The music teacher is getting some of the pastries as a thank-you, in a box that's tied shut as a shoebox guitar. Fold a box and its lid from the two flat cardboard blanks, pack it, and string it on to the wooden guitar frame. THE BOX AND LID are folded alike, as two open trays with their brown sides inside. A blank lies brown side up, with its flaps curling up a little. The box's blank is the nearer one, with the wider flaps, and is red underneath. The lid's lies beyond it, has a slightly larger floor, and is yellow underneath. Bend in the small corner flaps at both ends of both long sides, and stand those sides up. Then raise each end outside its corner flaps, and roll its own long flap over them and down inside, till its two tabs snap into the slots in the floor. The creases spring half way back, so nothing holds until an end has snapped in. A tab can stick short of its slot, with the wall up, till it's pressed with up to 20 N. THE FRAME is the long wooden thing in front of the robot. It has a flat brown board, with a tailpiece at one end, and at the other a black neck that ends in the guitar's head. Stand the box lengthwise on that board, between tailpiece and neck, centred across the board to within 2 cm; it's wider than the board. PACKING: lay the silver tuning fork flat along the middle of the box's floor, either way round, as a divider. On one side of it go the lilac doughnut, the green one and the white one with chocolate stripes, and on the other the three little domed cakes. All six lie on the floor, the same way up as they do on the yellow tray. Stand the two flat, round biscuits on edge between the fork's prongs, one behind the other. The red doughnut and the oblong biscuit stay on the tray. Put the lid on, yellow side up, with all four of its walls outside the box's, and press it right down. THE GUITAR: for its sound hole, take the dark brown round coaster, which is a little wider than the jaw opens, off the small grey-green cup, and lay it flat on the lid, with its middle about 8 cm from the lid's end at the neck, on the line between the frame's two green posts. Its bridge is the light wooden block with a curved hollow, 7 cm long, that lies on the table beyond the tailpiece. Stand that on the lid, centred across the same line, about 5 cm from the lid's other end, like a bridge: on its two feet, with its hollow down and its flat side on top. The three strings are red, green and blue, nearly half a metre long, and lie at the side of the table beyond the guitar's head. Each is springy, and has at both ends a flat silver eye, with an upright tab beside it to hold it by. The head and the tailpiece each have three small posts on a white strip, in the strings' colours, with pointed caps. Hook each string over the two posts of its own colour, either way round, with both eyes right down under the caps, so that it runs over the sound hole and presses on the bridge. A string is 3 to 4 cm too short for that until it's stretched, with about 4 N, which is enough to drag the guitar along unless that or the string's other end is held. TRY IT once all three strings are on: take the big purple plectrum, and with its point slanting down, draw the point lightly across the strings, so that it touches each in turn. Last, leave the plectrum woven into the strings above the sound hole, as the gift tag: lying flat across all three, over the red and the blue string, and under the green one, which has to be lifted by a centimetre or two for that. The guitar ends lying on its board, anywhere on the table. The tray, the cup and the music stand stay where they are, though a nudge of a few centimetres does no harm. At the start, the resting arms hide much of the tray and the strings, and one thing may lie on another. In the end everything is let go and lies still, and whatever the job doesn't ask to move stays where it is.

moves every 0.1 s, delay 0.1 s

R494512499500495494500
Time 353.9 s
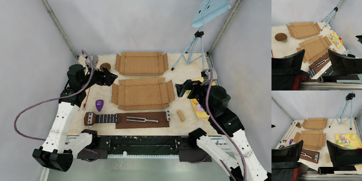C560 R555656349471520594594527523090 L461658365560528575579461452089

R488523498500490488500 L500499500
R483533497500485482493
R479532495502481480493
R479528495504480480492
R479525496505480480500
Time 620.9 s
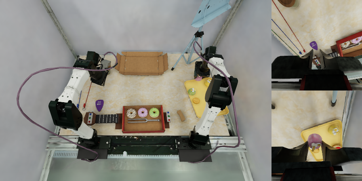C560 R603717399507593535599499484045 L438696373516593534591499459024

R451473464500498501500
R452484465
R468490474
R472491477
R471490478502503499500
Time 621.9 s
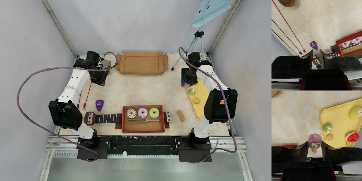C560 R575711379502595532600501491045 L438696373516593534591499459024

R471491481503502499500
R473490480504503500500
R474491479504504499500
R468493473503503499500
R473492480503503500500
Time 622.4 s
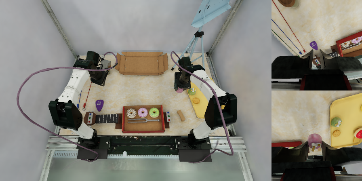C560 R562711371502594533600500494045 L438696373516593534591499459024

R474492480503504500500
R475493478502505499500
R469494471502504499500
R475493476502503499500
R478493476502504499500
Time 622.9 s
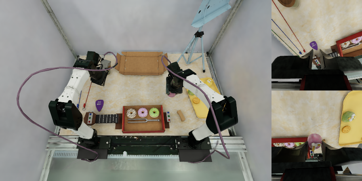C560 R549711363500594534600501497045 L438696373516593534591499459024

R478494477502505499500
R471495472502504498500
R477495476501503499500
R479494477502504499500
R480494478502505499500
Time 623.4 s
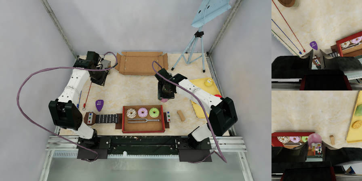C560 R537710354499594534600501499045 L438696373516593534591499459024

R473494474502505498500
R477494478502503499500
R477494481502504499500
R476493484503505499500
R468493480503504499500
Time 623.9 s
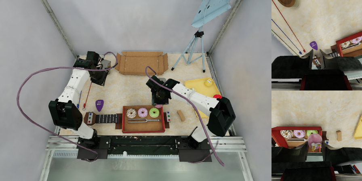C560 R527711345499594533600501500045 L438696373516593534591499459024

R473492484503504499500
R474491485503504499500
R475491485504505499500
R468490481504504499500
R475491484504503500500
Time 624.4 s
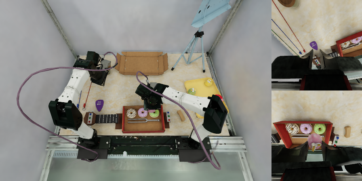C560 R514711337499595533600500502045 L438696373516593534591499459024

R476492485503504500500
R476492485503504499500
R467491481504503499500
R474492484504503499500
R476492483504503499500
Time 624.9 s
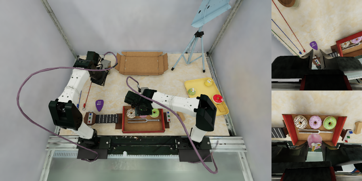C560 R501711328498595533600501504045 L438696373516593534591499459024

R477491483504504499500
R469490481504503499500
R476492484504502500500
R481501486503503499500
R487506489503503498500
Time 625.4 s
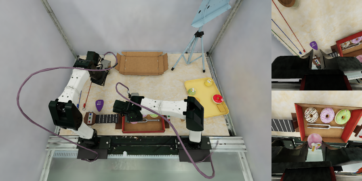C560 R489711320497594533600502505045 L438696373516593534591499459024

R484509491504503499500
R485507491504502499500
R490506496504502501500
R493503501505502502500
R495503504505503502500
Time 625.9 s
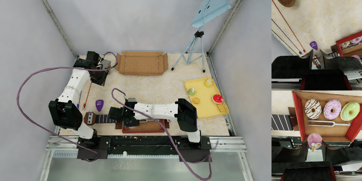C560 R486717315500595532600498505045 L438696373516593534591499459024

R498506503504502501500
R501509502504502499500
R503511502504502498500
R503511502504502498500
R503511502504502499500
